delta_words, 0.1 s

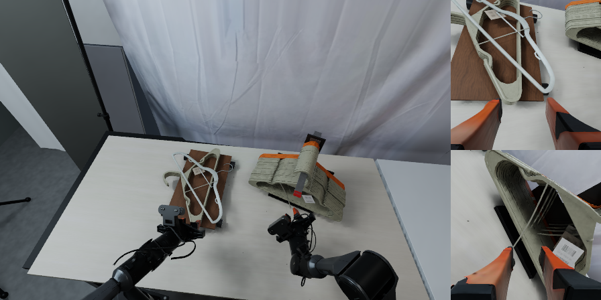R 271 838 409, 10 37 92, 64 -74 23, 33. L -105 796 353, 33 66 68, 94 -25 -22, 50. Camera 946, 2 75 66, 100 -2 0

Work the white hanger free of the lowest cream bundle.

R left 30 down 18 away 4 tipnear 5 ccw 3 tipleft 7 open 1 L right 0 tipaway 0 close 1
